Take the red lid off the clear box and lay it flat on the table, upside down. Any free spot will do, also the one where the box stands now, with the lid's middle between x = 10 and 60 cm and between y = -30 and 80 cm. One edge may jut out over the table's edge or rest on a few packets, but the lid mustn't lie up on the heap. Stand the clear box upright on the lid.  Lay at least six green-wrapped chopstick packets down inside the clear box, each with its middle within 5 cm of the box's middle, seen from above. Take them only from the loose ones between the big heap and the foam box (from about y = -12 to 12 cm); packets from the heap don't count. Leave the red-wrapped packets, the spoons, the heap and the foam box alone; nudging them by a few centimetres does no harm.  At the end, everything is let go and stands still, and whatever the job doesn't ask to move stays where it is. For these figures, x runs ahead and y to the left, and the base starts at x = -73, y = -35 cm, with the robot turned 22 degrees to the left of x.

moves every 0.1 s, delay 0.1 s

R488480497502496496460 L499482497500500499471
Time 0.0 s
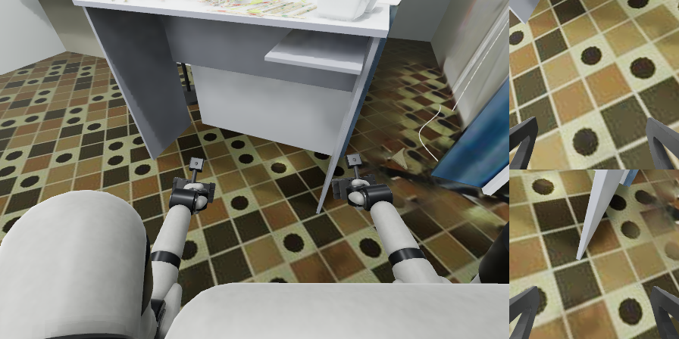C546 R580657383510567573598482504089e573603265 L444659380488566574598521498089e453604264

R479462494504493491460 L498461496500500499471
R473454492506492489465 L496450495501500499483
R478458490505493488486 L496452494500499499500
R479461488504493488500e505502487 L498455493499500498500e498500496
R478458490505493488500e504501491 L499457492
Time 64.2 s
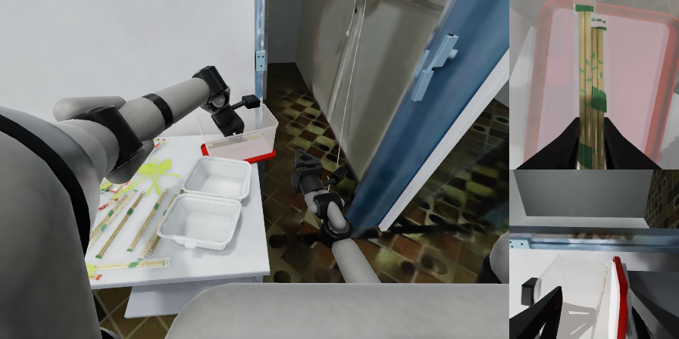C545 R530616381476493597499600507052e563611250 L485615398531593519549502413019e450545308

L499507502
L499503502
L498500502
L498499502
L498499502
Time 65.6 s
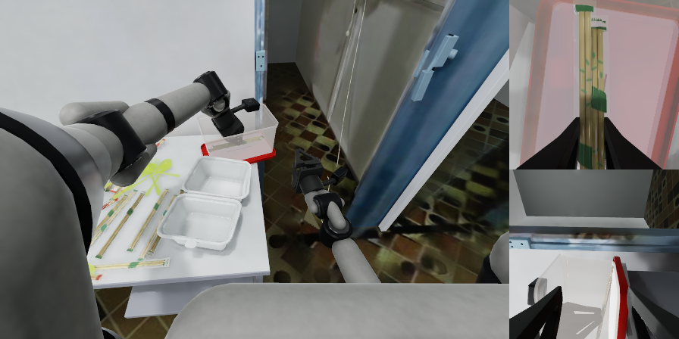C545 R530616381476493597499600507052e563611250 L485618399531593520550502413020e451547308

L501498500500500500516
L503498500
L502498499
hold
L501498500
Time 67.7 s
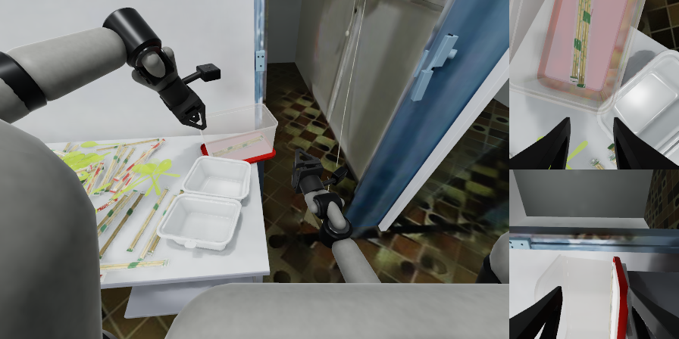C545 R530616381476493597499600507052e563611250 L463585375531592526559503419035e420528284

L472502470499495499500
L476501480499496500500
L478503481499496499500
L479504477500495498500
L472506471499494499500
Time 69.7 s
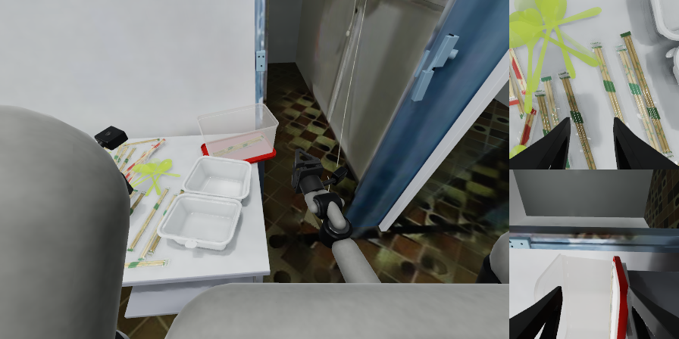C545 R530616381476493597499600507052e563611250 L423602337523587544588501452035e414508246

L476523479501487499500
L483515485500491499500
L487510490501493499500
L487509490501493499500
L486512487500493499500
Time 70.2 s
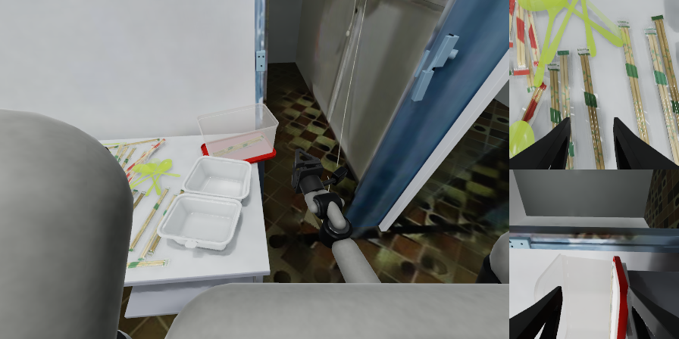C545 R530616381476493597499600507052e563611250 L415610331517585550594501466035e414508245

L489509490500495499500
L491506492500496499500
L492505493500496499500
L492505493500496500500
L494505493499496500500
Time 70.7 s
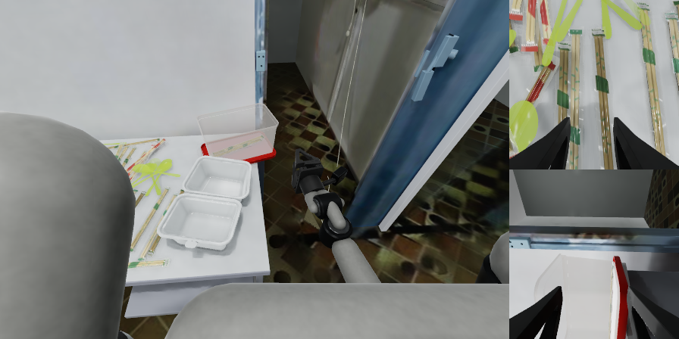C545 R530616381476493597499600507052e563611250 L411614328515584552596501472035e414509245

L494505493499496499500
L493504494500496499500
L495504495
L498502496
L499500497
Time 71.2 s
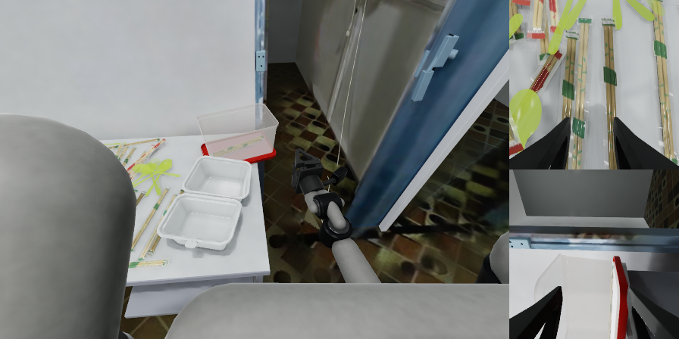C545 R530616381476493597499600507052e563611250 L409616327513584553597500476035e414509246

L499500498
L499500498
L499500497
L499500497
L499500498
L499500498
L499500497
L499500498
L499500498
L499500498
L499507502498499500536
L499513505497499500536
L503516507496500500522
L505510505497501499505
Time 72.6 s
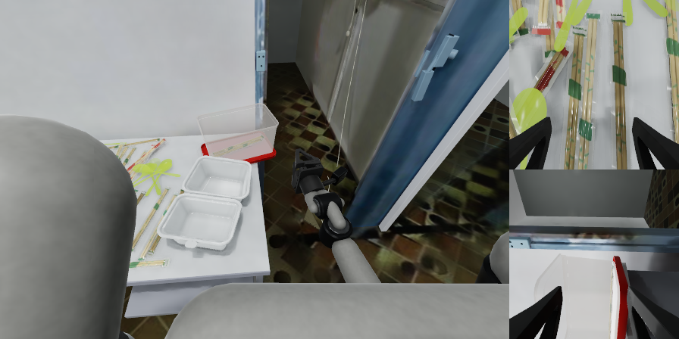C545 R530616381476493597499600507052e563611250 L407619328511585552597501477068e413511247

L502508502
L500508500
L503509500
L503508501
L502507502
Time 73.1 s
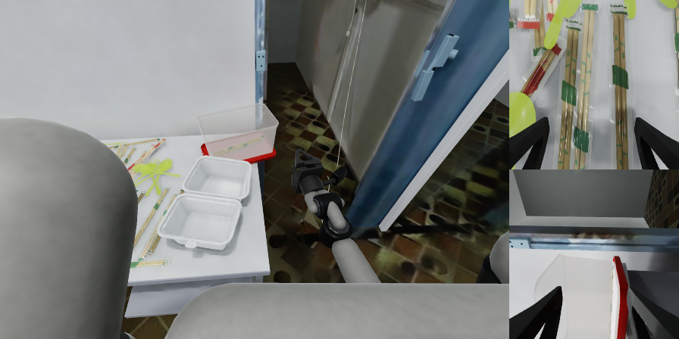C545 R530616381476493597499600507052e563611250 L408623328512586549597499477070e412515250

L501507503
L502506503499500500500
L501503502
hold
hold
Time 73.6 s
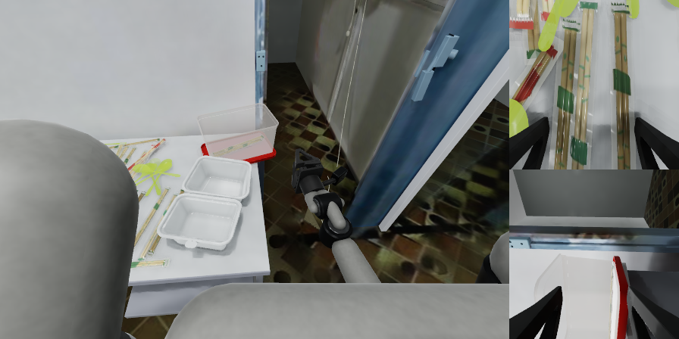C545 R530616381476493597499600507052e563611250 L408626330512586550597499477070e411517252

hold
hold
hold
hold
hold
L501499500500500500460
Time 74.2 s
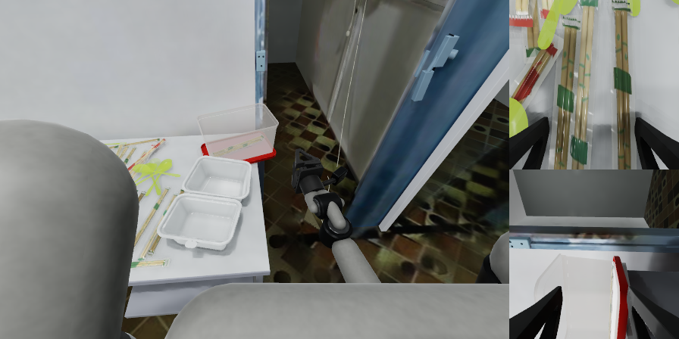C545 R530616381476493597499600507052e563611250 L408626329512586549597499477070e411517252

L501499500500500500460
L501499500500500500460
L501499500500500500464
L500499500500500500471
L500499500500500500471
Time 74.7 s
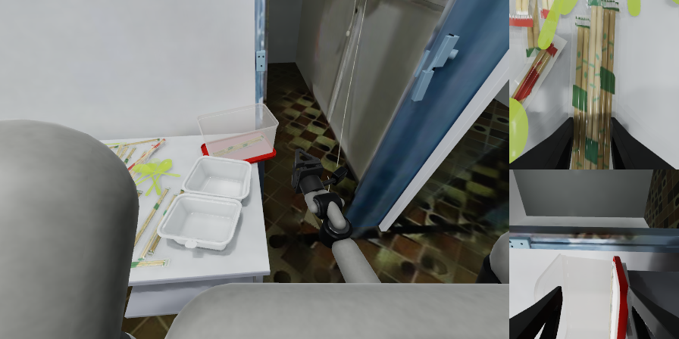C545 R530616381476493597499600507052e563611250 L408626329512586549597499478030e411517251

L501499500500500500472
L501486500
L501474500
L510465513504507498490
L517462526508513497490
L526463532509517496490
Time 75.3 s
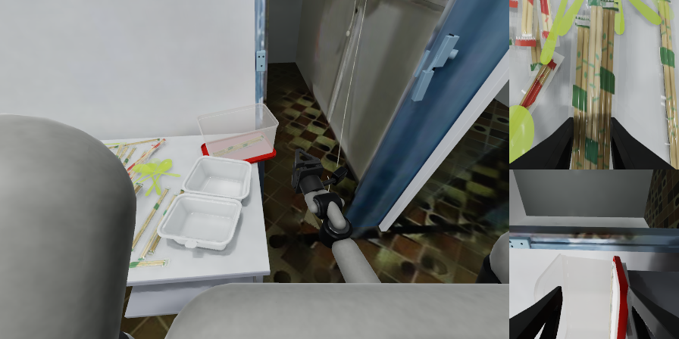C545 R530616381476493597499600507052e563611250 L411618332516585550596499472030e412514250

L528463532509518495490
L528464533509518496490
L532466535508518496490
L530473531505516498490
L527478526503514500490
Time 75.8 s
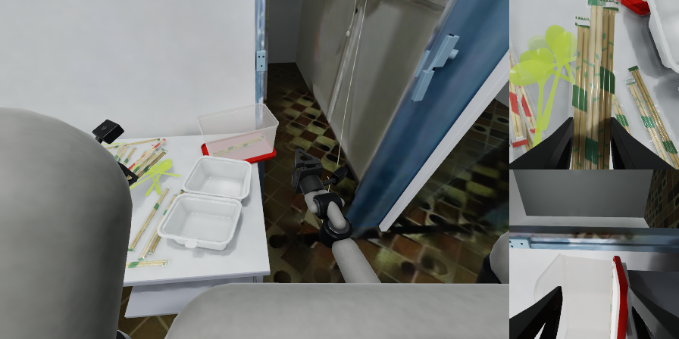C545 R530616381476493597499600507052e563611250 L424602348536577553584498445030e412513251

L526483522502513500490
L517488514502508500490
L518490514501508501490
L522489517499511502490
L531484524500514501490
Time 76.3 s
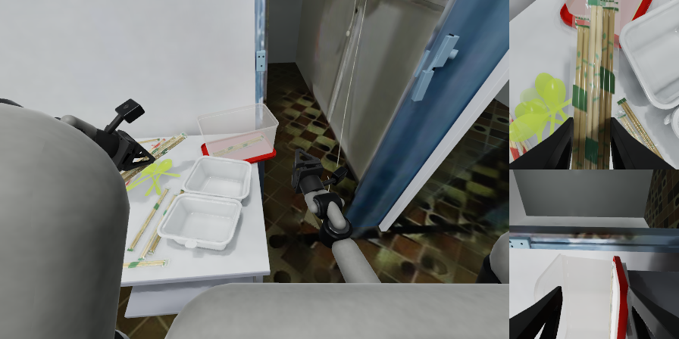C545 R530616381476493597499600507052e563611250 L434596358544576548573501431030e411517257

L521488516501509501490
L520493513500508502490
L523494516498510504490
L531488523499513503490
L524489515500509501490
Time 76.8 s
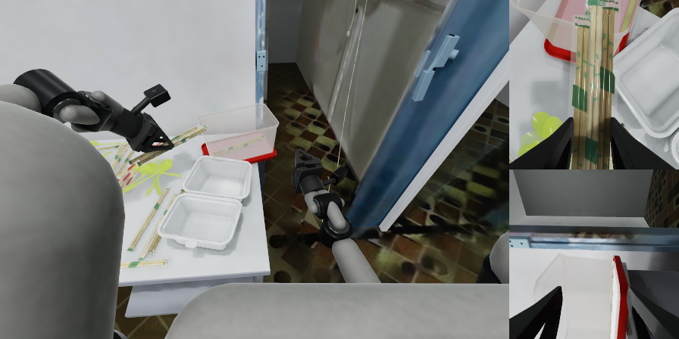C545 R530616381476493597499600507052e563611250 L446592367548579538560503420030e412523266

L521493514499508503490e504514518
L523495517497510505490e507517525
L534494521497512504490
L537497518496512504490
L534493520497512505490
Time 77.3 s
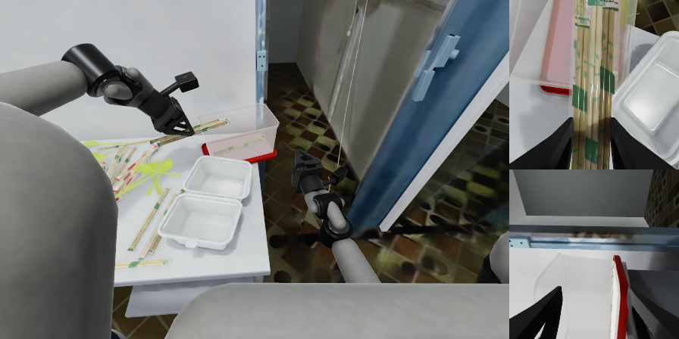C545 R530616381476493597499600507052e563611250 L458590377548583528545503411030e416530279

L533491521498512506490
L534493520497512506490
L534494519496512505490
L532494518497511505490
L522494511499508503490
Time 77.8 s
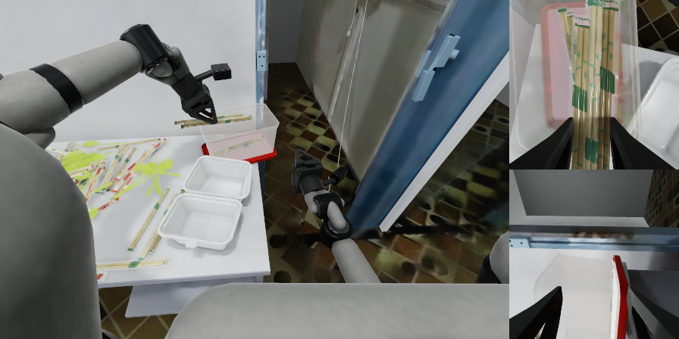C545 R530616381476493597499600507052e563611250 L472588387543589514528502404030e428533294

L520495508499507502490
L515496508498507503490
L514496509498506504490
L516495506499506503490
L513495505499505502490
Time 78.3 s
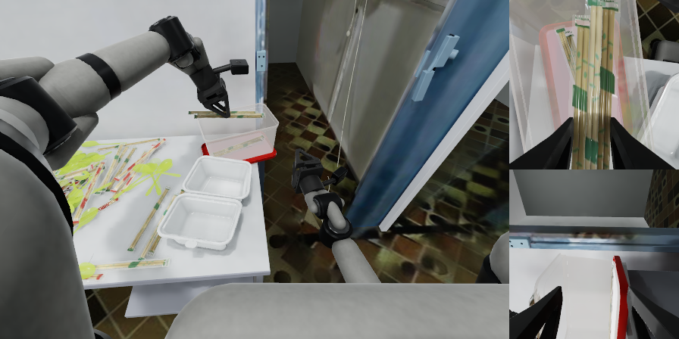C545 R530616381476493597499600507052e563611250 L480587393539592508519501402030e438533302

L508497503499505501490
L507497503499504501490
L506496504500503502490
L507495504500504502490
L508494503500504501490
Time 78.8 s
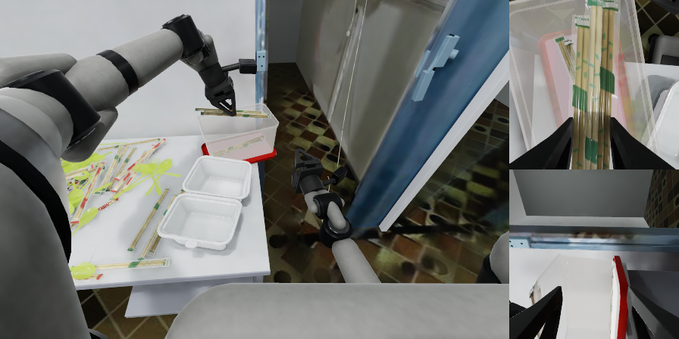C545 R530616381476493597499600507052e563611250 L483588395537593505514500401030e443533305

L504495502
L501496500
L499496500
L499496500
L499497500
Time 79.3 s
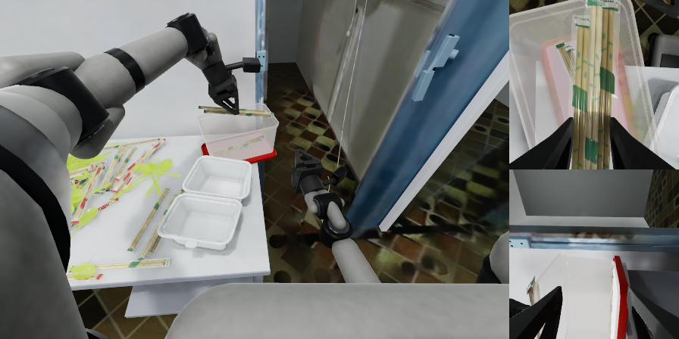C545 R530616381476493597499600507052e563611250 L485587396537593504513500401030e445533306

L500496499
L500496499
L500496499
L500497499
L500497499
L500496499
L500496499
L499497500
L500497499
L500497499
L500513500499500500490
L500527500499499500490
L501535499500498500490
L499538499
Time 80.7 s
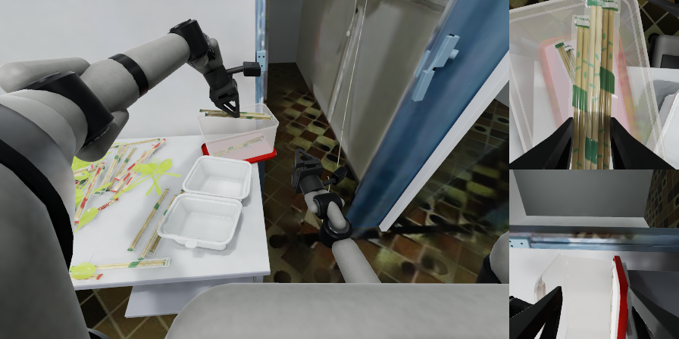C545 R530616381476493597499600507052e563611250 L485592396537593505513499401030e446535306

L499537499
L501532499
L501521499
L500517500
L500516501
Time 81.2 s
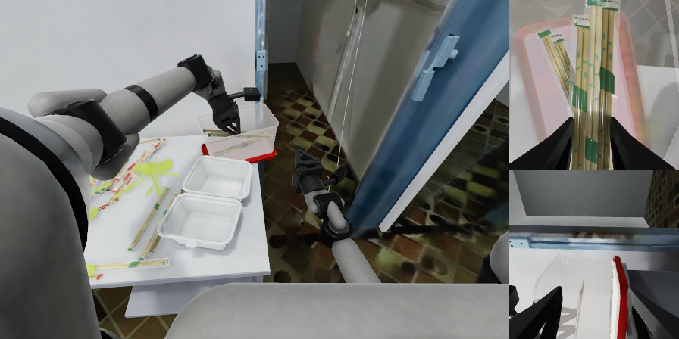C545 R530616381476493597499600507052e563611250 L485607395537593504515499401030e446543306

L500515500
L500514499
L499511500
L500508501
L501507502
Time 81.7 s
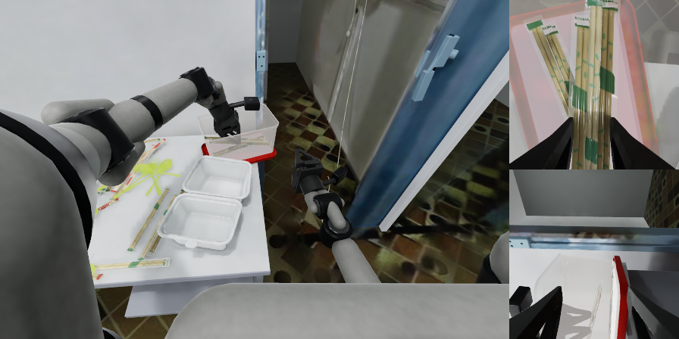C545 R530616381476493597499600507052e563611250 L485614395537593504515499401030e447546307

L500507502
L500507501
L500506500
L500503501
hold
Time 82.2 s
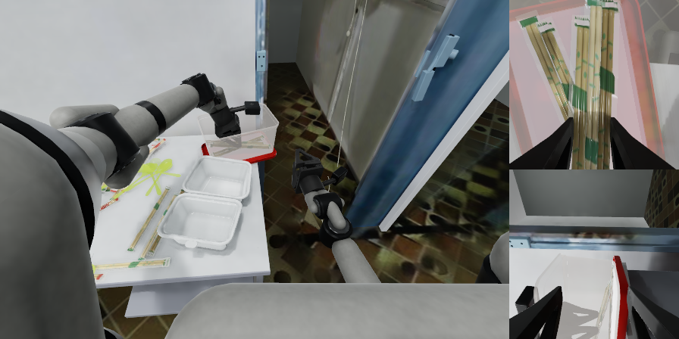C545 R530616381476493597499600507052e563611250 L485617395537593504514499401030e448547307

hold
hold
hold
hold
hold
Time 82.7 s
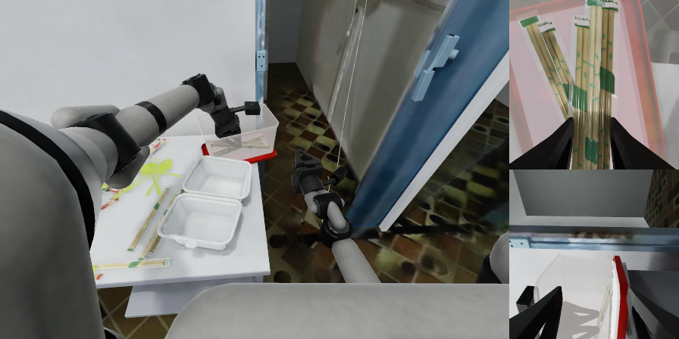C545 R530616381476493597499600507052e563611250 L485617395537593505514499401030e449547307

hold
L500499500500500500514
L500499500500500500513
L500499500500500500512
hold
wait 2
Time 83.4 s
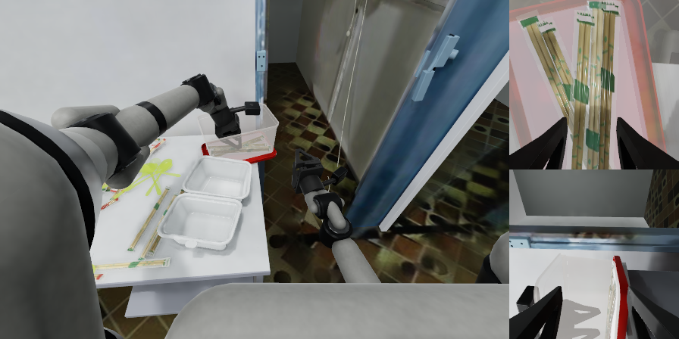C545 R530616381476493597499600507052e563611250 L485617395537593505514499401040e448547307

hold
L500475500
L500451500501500500500
L498433501502500500500
L494432501503499500500
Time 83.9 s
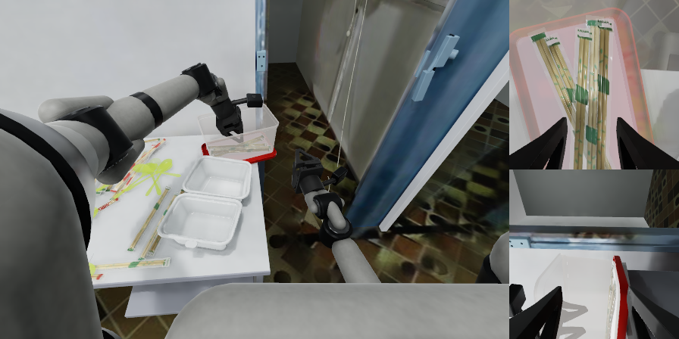C545 R530616381476493597499600507052e563611250 L487607396537593506513501401040e446543306

L483448484501493500500
L473462468500487499500
L465483466499485499500
L462495469499485500500
L468502468498486500500
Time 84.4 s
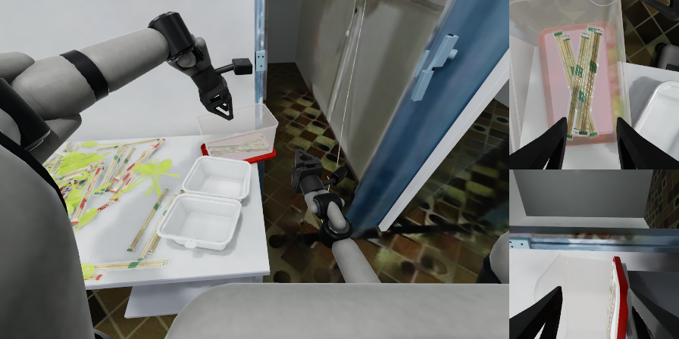C545 R530616381476493597499600507052e563611250 L479585387538591516528505404040e432531297

L481504477498491500500
L480504478498491499500e482501481
L478503473498488498500
L473504467498487499500
L477504478498490500500
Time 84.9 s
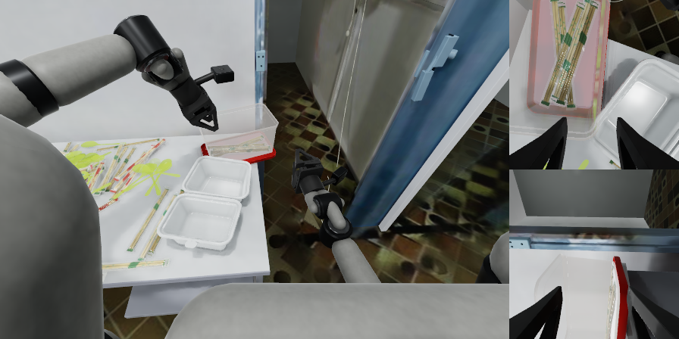C545 R530616381476493597499600507052e563611250 L470586374537590522545503411040e421530285

L479504478498491500500
L479503473499488499500
L473505466498486499500
L478505478498491500500
L480506479498491499500
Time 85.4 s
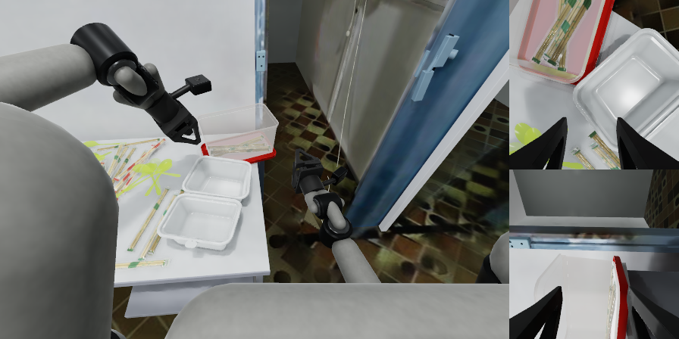C545 R530616381476493597499600507052e563611250 L460587363533590528561503421040e414526273

L480506474500488498500
L475508469499487499500
L472511470499486500500
L476513469499486499500
L478512471499487498500
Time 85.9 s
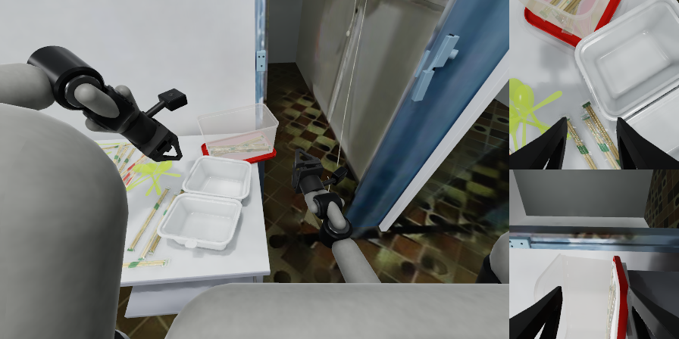C545 R530616381476493597499600507052e563611250 L450591352529589536576502435040e411519261

L477515474499487498500
L478519474500486499500
L481519475499487499500
L483521478500487498500
L483523482501486498500
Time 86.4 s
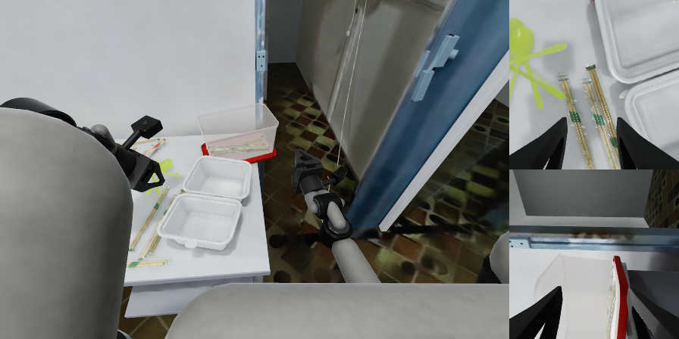C545 R530616381476493597499600507052e563611250 L441599341523588542587501451040e412512252

L486526479499487498500
L492515487499492499500
L492511490500494500500
L492512491501493499500
L491515487499493499500
